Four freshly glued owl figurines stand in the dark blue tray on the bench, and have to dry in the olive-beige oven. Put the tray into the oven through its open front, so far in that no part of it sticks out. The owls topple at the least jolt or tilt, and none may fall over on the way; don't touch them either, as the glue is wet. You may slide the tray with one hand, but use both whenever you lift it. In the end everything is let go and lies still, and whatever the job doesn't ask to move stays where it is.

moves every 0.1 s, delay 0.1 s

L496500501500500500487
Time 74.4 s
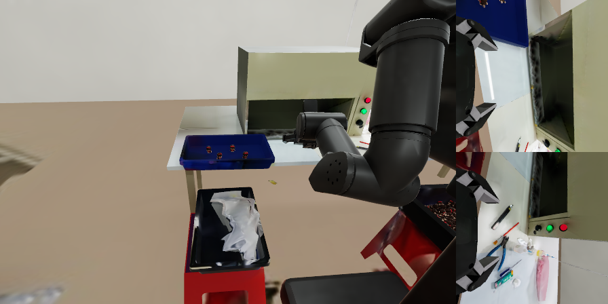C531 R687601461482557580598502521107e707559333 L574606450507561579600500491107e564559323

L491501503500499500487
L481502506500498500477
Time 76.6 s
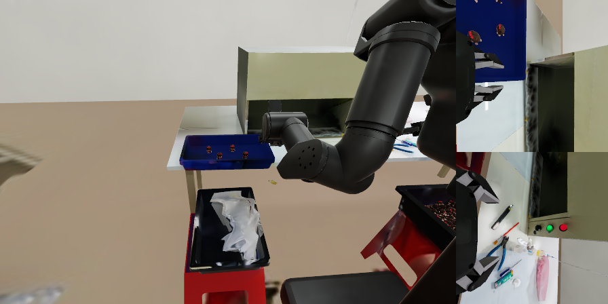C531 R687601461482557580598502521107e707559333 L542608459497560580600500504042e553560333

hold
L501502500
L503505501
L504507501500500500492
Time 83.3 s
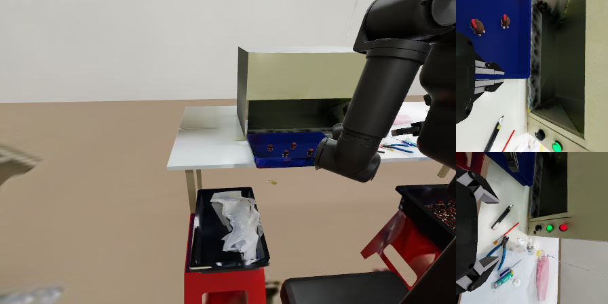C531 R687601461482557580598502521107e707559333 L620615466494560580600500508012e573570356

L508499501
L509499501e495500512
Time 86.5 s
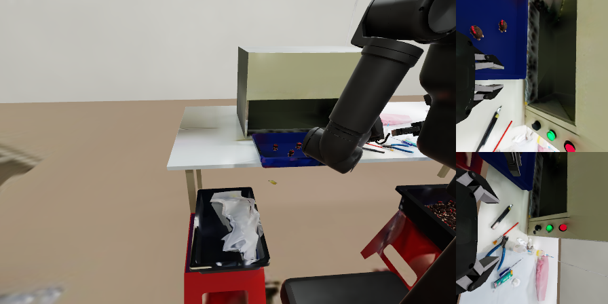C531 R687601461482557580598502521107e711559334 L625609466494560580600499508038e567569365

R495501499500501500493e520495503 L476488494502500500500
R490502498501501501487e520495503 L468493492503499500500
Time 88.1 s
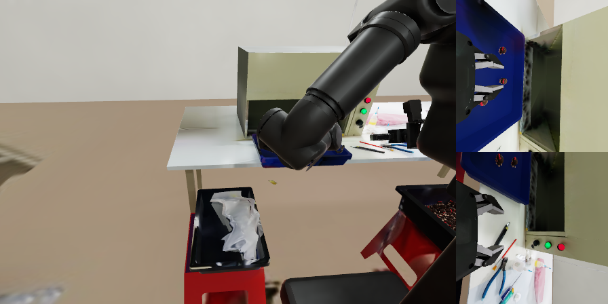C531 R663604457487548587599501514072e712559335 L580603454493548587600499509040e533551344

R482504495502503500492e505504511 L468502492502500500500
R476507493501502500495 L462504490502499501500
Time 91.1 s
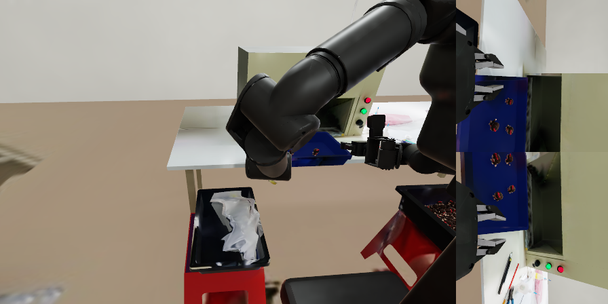C531 R629609450497535594600502503043e702568356 L532609442491537592599499510040e522533333

R502501500
hold
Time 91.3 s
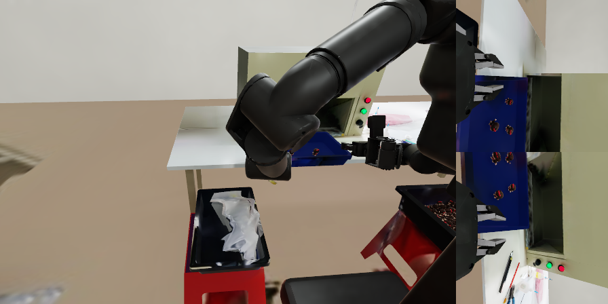C531 R629610450497535594600502502043e702568356 L532609442491537592599499510040e522533333

hold
hold
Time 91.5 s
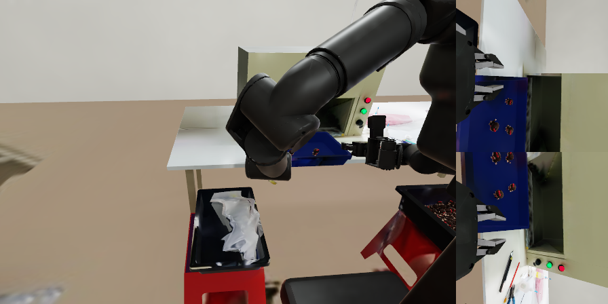C531 R629610450498535593600502502043e703568356 L532609442491537592599499510040e522533333

hold
R500502502 L501502501501500500500
R500504504 L501504502
R499506505500499500491 L502505503500499500493
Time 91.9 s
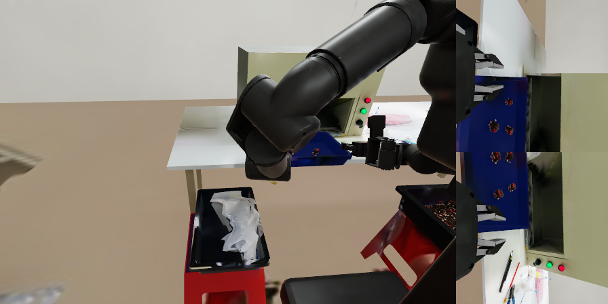C531 R630610450498535594600502502043e702568357 L532609442491536593600499510040e522534333

R499505506500499500491e504501513 L502505503500499500493
R500503504500500500494e506501514 L501504502500499500495
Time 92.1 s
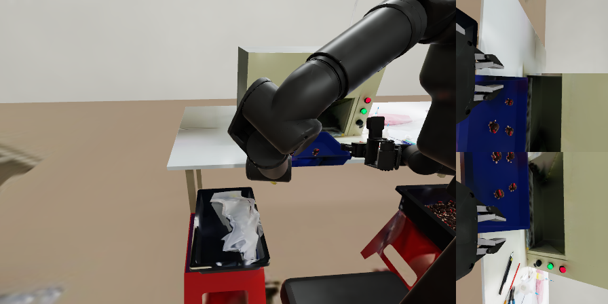C531 R629611451497536593600502503038e703568358 L532610443490536593599499510037e523535333

R499502503501499499491 L501505501500500500491
R499505502500499500492 L501505501500500500492
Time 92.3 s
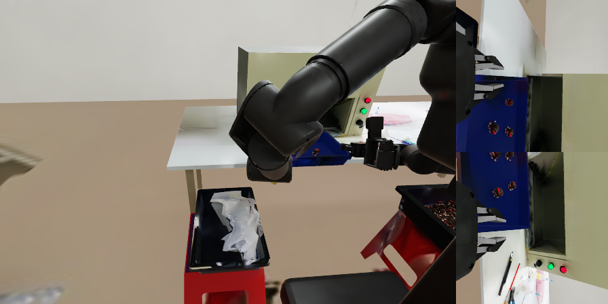C531 R629612452497535594600502503033e703568361 L532611443490536593599499511033e524536333

R500506502500499500488 L501506501500500500488
R500505501500500500492 L502506501500500500491
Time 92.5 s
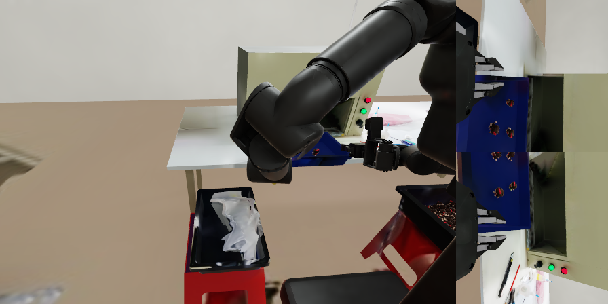C531 R629613452496535593600502503027e703568361 L532612443490536593599499511027e524537333

R500503500500500500491e502500509 L501504500500500500490
R499502500500500500494e504500511 L501502500500500500494
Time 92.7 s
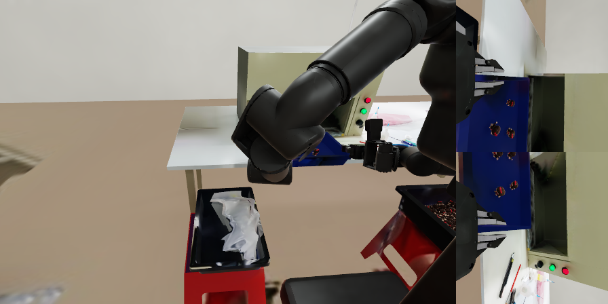C531 R629614452497536593600502503021e703568362 L533613443490536593599499511020e525538333

R499501501500499499493 L501501500500500500493
R499501500500500500495 L501501500500500500495
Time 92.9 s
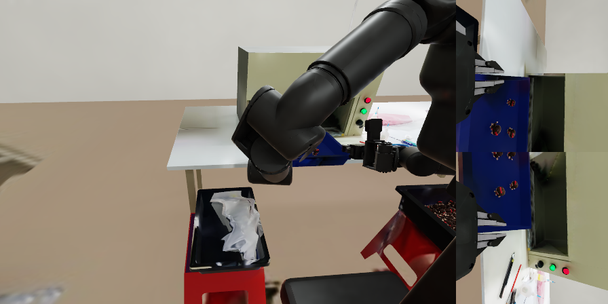C531 R629614452496536593600502503017e704568364 L533613443490536593599499511016e525538333

R500500500500500500494 L500501500500500500493
R500500500500500500495 L500501500500500500495
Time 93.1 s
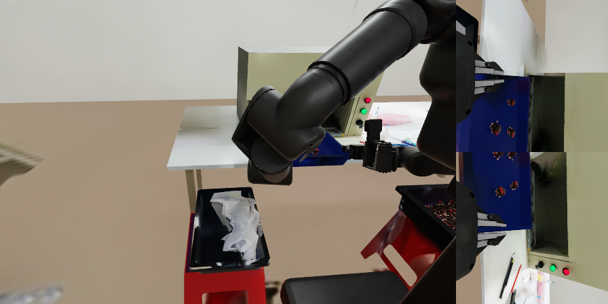C531 R629614452496536593600502503014e704568364 L533613443491536593599499510014e525538333

R500500501500500500487 L499501500500499500487
R501500501500500500488e503500509 L500501500500499500487
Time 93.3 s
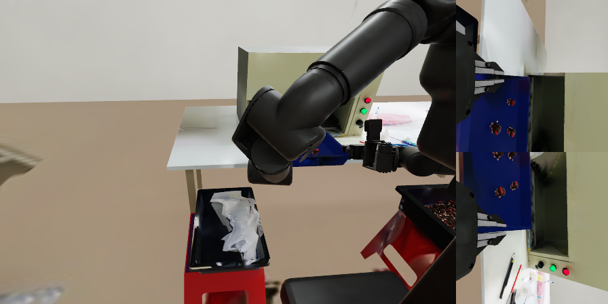C531 R629614452496536593600502503013e704568364 L533613444491536593599499510013e525539333

R500500500500500500488e503500509 L500501500500500500487
hold
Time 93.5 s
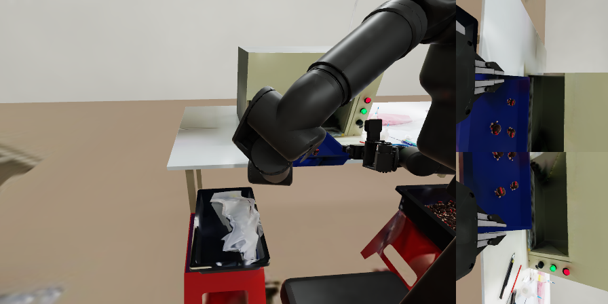C531 R629614452496536593600502504013e705568366 L533613444490536593599499511013e525539333

hold
hold
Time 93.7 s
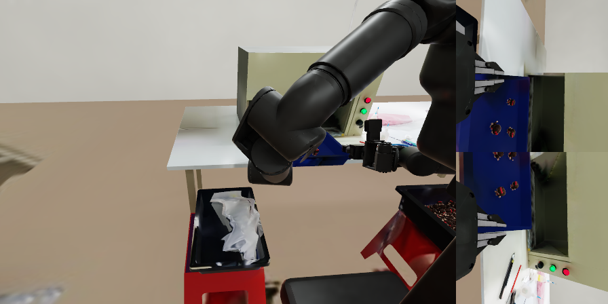C531 R629614452496536593600502504013e705568366 L533613444490536593599499510013e525539333

R501499500 L500500499
R501498500 L500499499
R502495500 L501496500
R503491501 L502492500
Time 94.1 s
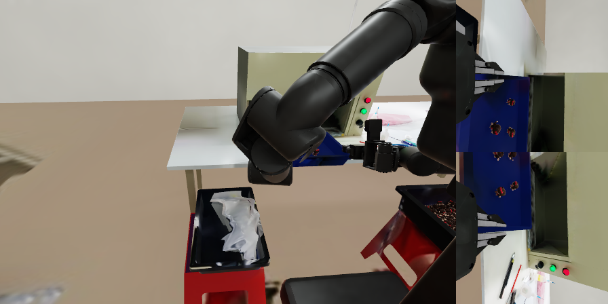C531 R629614452496536593600501504013e705568366 L533613443491536593599499510013e525538333

R504488502 L504488501
R505486502502500500490 L505486502
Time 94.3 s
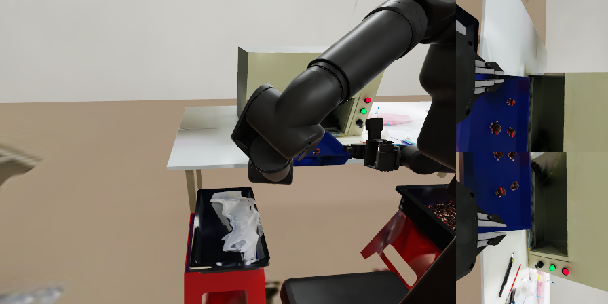C531 R630613452496536593600501504013e707568366 L534612443490537593599499511013e524537333

R506486502e510498507 L505487502
R505487502e510498507 L504488502502500500490
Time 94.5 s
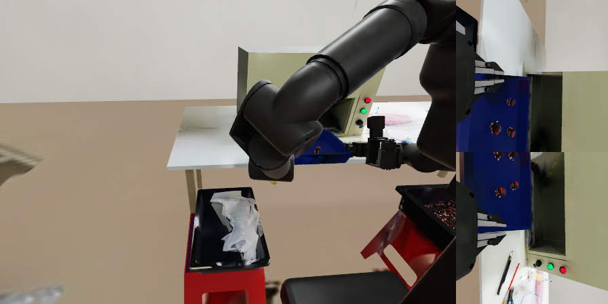C531 R631611452496536593600501504013e708568367 L535610443491536593599499510013e523536333

R503489503 L502490502
R502492503 L501492502
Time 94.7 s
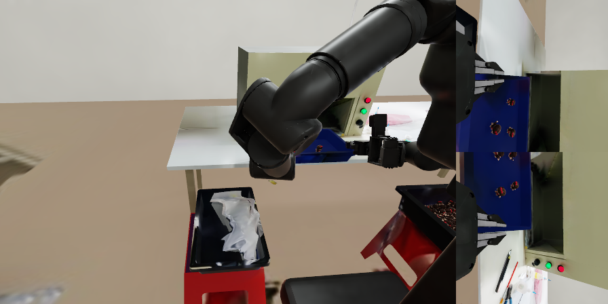C531 R632609452496536593600501504013e710567368 L536608443491536593599499510013e523535333

R501495502 L500494502
R501496502 L500495502
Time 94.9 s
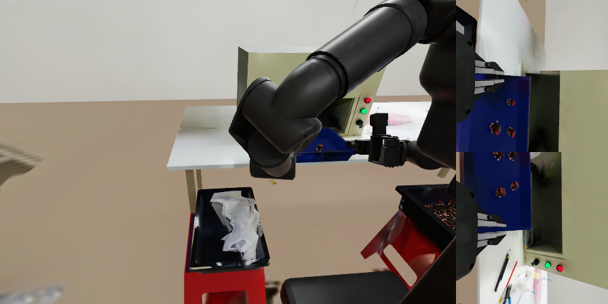C531 R632608452496535593600501504013e711567368 L536608443490536593599499511013e523535333

R501497502 L500496502
R501497502 L500496502
R500497502 L500497502
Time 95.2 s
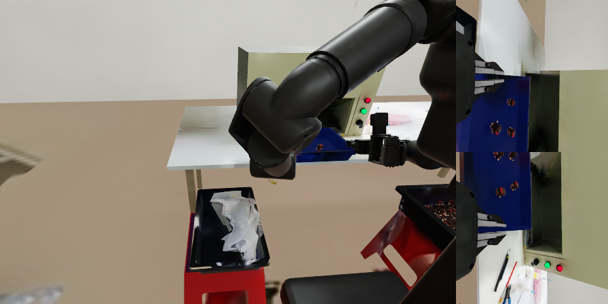C531 R632608452496535593600501504013e711567368 L536608443490536593599499511013e523535333

R501498502 L500497501
hold
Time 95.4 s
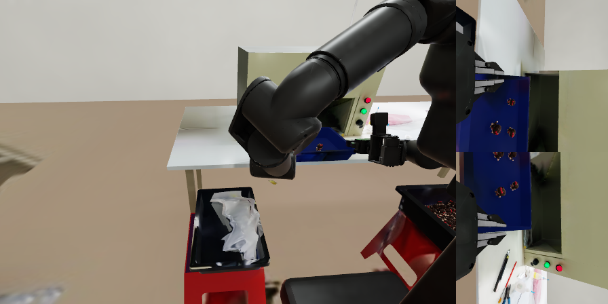C531 R632608452496535594600501504013e711567368 L536607443490535593599499511013e523535333

hold
hold
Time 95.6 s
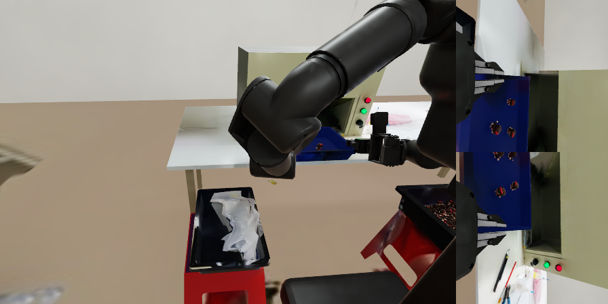C531 R632607452496535594600501504013e711567368 L536607444490535593599499511013e522534333

hold
R500500501 L500500502
R500500503 L500500503
R501500506 L500500506
R501501508 L500501508
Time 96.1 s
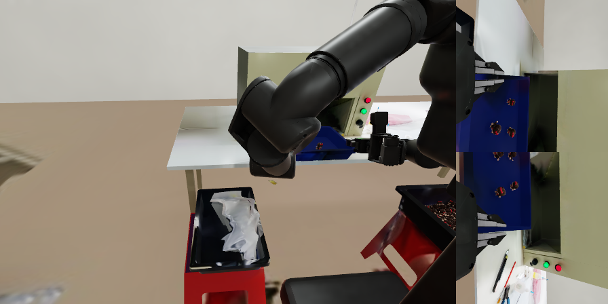C531 R632607453496535594600501504013e711567369 L536606444490535593599499510013e522535333

R501501511 L501501511
R501501513 L501501512
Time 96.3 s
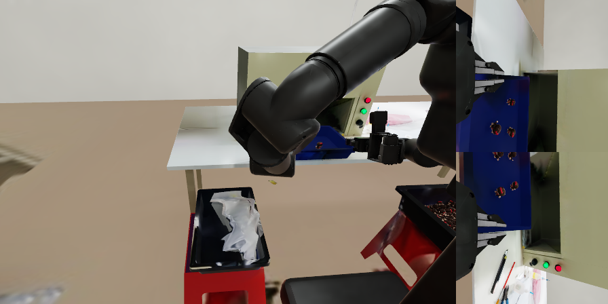C531 R632607455496535594600501504013e711567369 L536606446491535593599499510013e523535334

R502501516 L501501516
R502501519 L502501518
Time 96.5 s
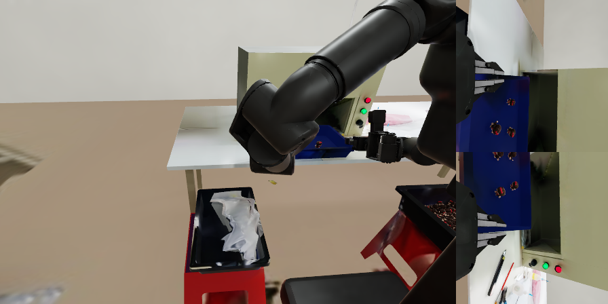C531 R633607458496535594600501504013e710567371 L537606449490535593599500510013e523537335

R503500522 L502500522
R503500524 L502500524
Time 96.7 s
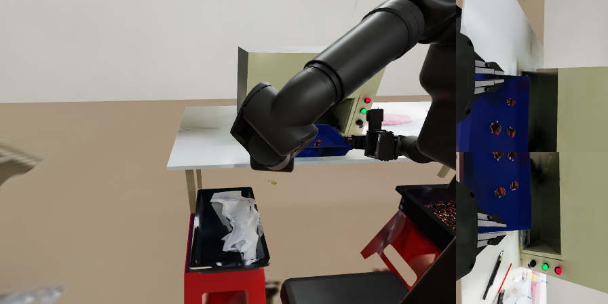C531 R633607461496535594600501504013e710567373 L537607453490535593599499510013e524539337

R503500528 L503500527
R503500530501500500490 L503500529
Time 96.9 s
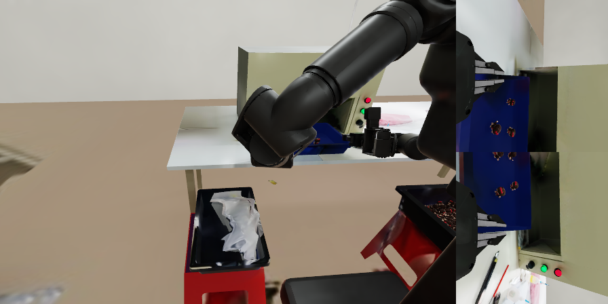C531 R634607466496535594600501504013e709567375 L538607458490535593599499510013e525541340

R504500531 L503500531
R504499531 L503500531e512518516
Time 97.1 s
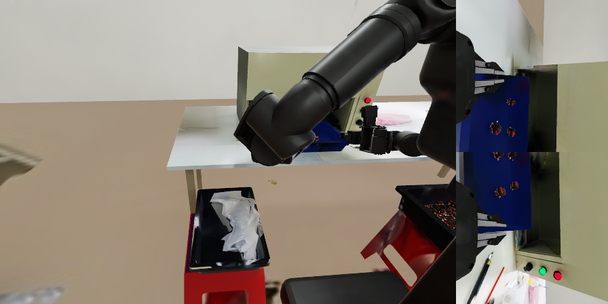C531 R634608472496535594600501504013e708567378 L538607464490535593599499510013e526544343

R504499531 L503500530e512517517
R503498531 L503499530501499500490
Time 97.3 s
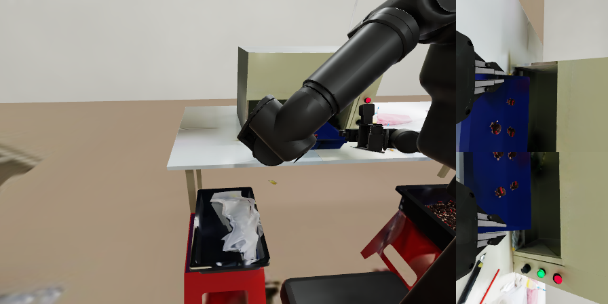C531 R635608479496535594600501504013e707566381 L539607470491535593599499510013e528547346

R503499531 L503500531
R504499531 L503500531
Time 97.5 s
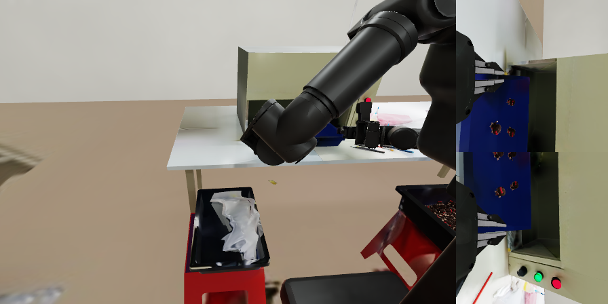C531 R636608485496534594600501504013e706566384 L540607476490534593599499511013e531550350

R503499530 L502499531
R503499531 L502499531
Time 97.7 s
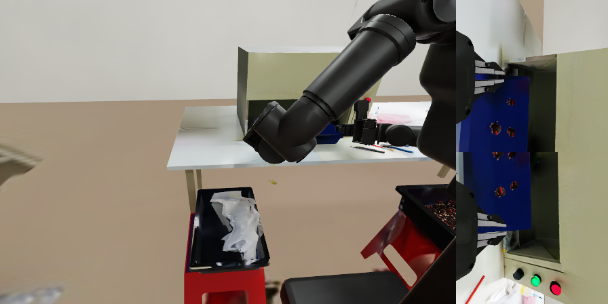C531 R637608491496534594600501504013e705565388 L541607482490534593599499511013e533553354

R502500531 L501499531
R502500531e492493523 L501499531
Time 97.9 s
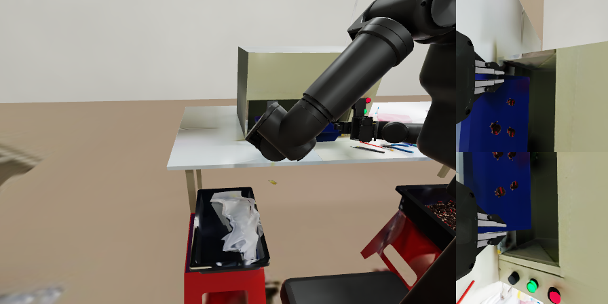C531 R637608497496534594600502504013e703565391 L541607488490534593599499511013e535555359

R501499529e492492523 L501499530
R501499528 L500499529
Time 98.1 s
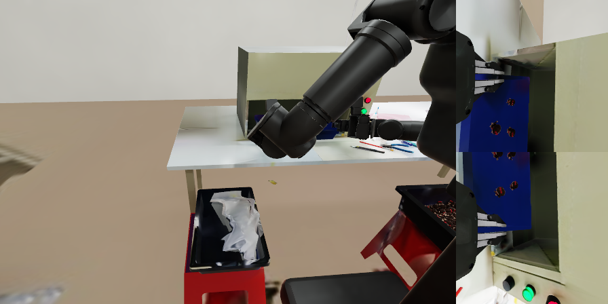C531 R638608503496534594600502504013e701563396 L542607494490534593599499511013e537556364

R500500526 L499499526
R499500524 L499499524
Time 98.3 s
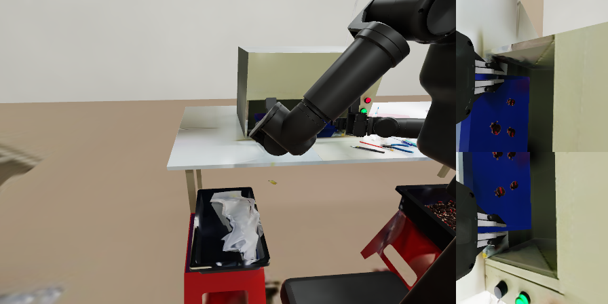C531 R638607509496534594600501504013e699562399 L542607499490534593599499511013e539557369

R499500522 L499499523
R499500521 L499499522
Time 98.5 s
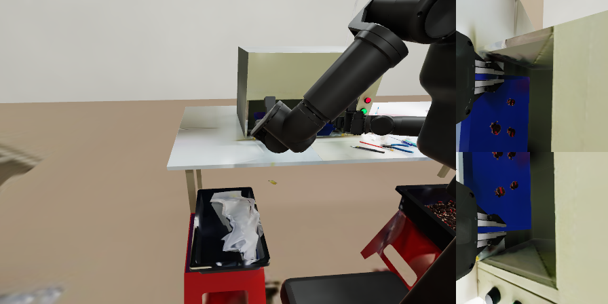C531 R638607513496534594600501504013e696561402 L542607504490534593599499511013e541557373

R499500519 L499500519
R499500517e492490517 L498499518
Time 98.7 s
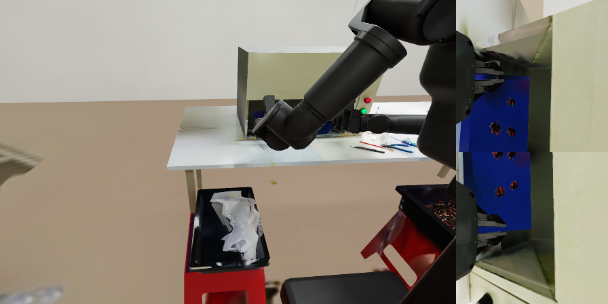C531 R637607517496534594600501504013e694559405 L541607508490534593599499511013e542557377

R499501515e493490516 L498500516
R499500514 L499500514
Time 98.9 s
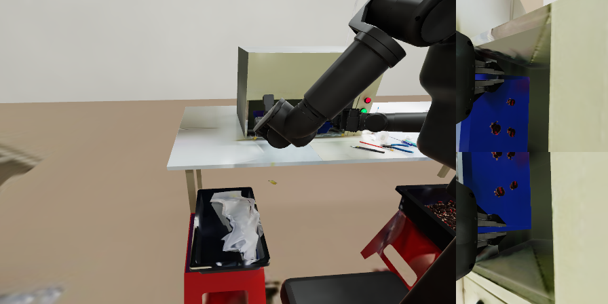C531 R637607521496534594600502504013e692558408 L541607511490534593599499511013e544557380

R499502511 L498501512
R499503510 L498502510
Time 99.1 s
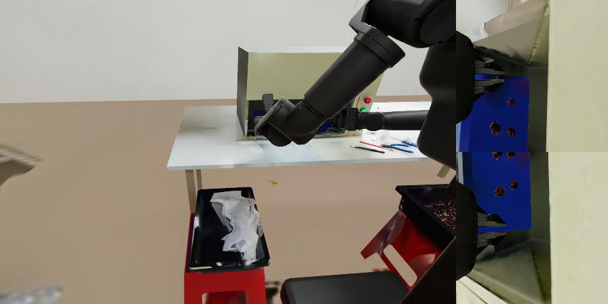C531 R637608523496534594600501504013e691556410 L541607514490534593599499511013e545557383

R499504508 L498503509
R499504507 L499503507
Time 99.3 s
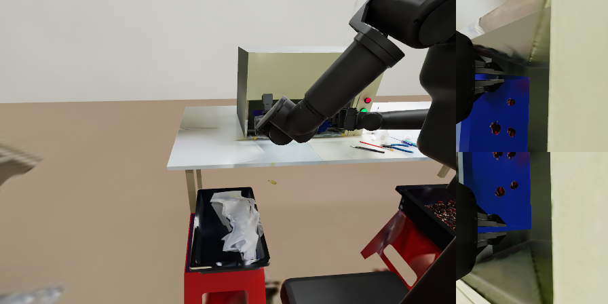C531 R637608525496534594600502504013e688555411 L541608516490534593599499511013e546557385

R499505505 L499504506
R500505504e496493508 L499504505499500500490
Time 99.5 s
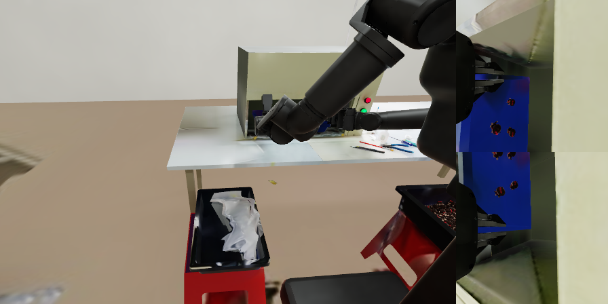C531 R637609526496534594600502504013e687554412 L541609517490534593599499511013e547557387

R500505503e498493508 L499504503
R500503503499499498490 L500504502498500500490
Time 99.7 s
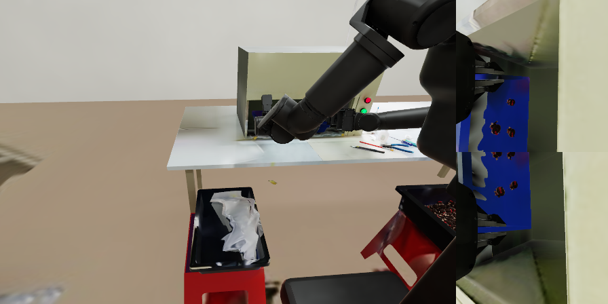C531 R637610527496534594600502503013e686553413 L541609518490535593599499511013e548557388

R500504501 L499504501
R500504500 L499504501
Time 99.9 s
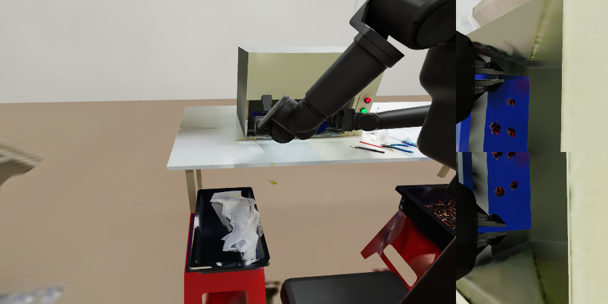C531 R637611527496535594600501504013e685552414 L541610518490536593599499511013e549557389

R499505499 L499504500
R499504500499499500490 L499504500498500500490
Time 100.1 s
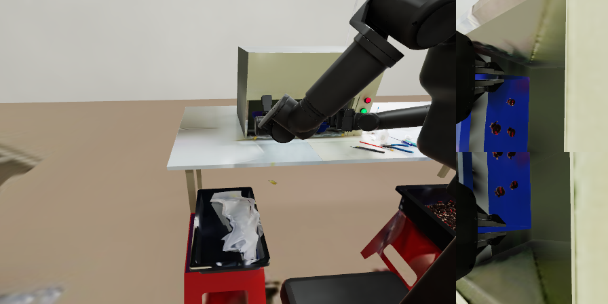C531 R637611527496535593600501503013e685552414 L541610518490536593599499511013e549557389

R500504499 L499504499
R499503499 L499503499
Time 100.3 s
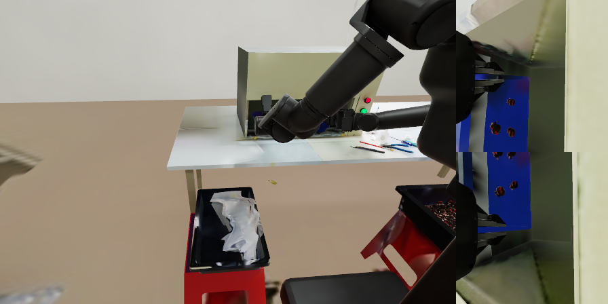C531 R637611528496535593600501504013e684552415 L541611518490536593599499511013e549557389

R499503499 L499503499
R499503499 L499503499
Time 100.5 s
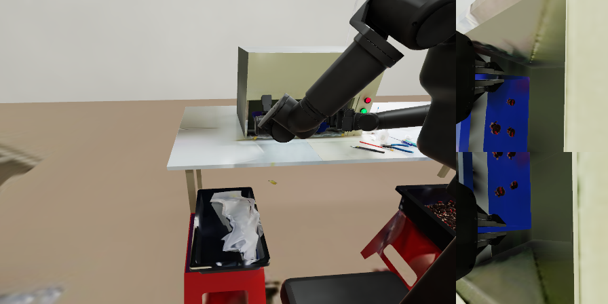C531 R637611528496536593600501504013e684552415 L541611518490536593599499511013e549556389

R499503498 L499503499
R500503498 L499503499
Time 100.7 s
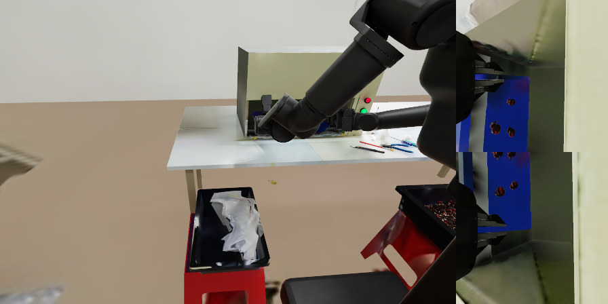C531 R637611528496536593600502504013e684552415 L541611518490536593599499511013e549556389

R500503499 L499503499
R500502499 L499503498
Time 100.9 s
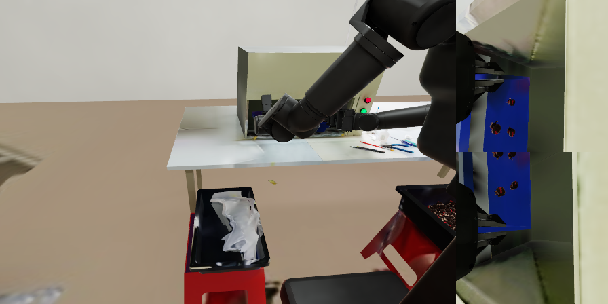C531 R637611528496536593600502504013e684552415 L541611519490537593599499511013e549556389

R500502499 L500503498
R500502499 L500502499
